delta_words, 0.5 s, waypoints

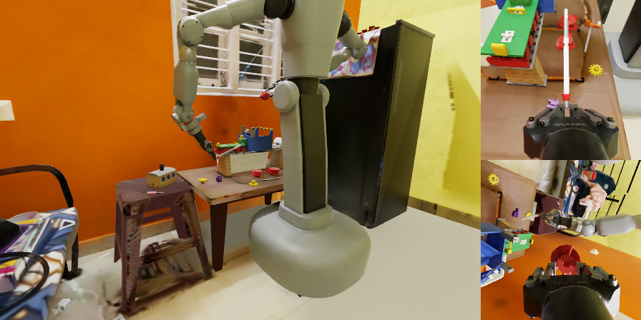R 158 -56 1405, -84 43 -32, -26 -85 -47, 36. L -138 294 1198, 48 83 29, 56 -4 -83, 10. Camera 450, 0 25 97, 100 -1 0

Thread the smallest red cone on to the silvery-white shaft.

R left 7 up 18 away 9 tipaway 3 ccw 1 tipright 5 close 36 L right 14 up 22 away 20 tipaway 3 tipright 4 close 10
